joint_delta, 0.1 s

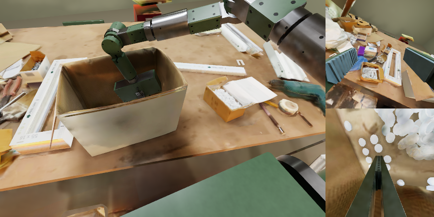R joints 13 98 -26 -60 110 93 -101, 559 -137 17, -6 -34 -94, 29 89 -34, 0. L joints -20 35 -66 -138 -87 123 -87, 419 472 391, 93 -1 -36, 11 -94 31, 86. Torso joints 522. Base. Head -21 49. Camera 135 -21 493, 61 -25 -75, -36 -93 1

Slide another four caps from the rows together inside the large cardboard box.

R504485510480499469509500 B500500500 E500499
